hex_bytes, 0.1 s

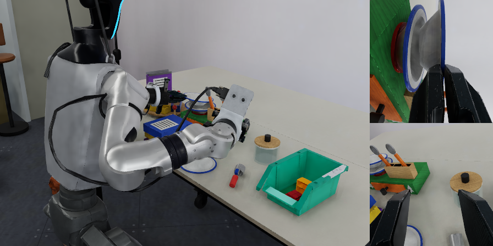R 118 353 838, 35 14 93, 89 27 -37, 40. L -5 424 1178, 88 18 44, 16 -98 9, 3. Camera 526, 0 40 92, 100 0 0

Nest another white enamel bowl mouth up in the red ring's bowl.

80080080080080080085D7FD80E8007F67FB7F6FFF
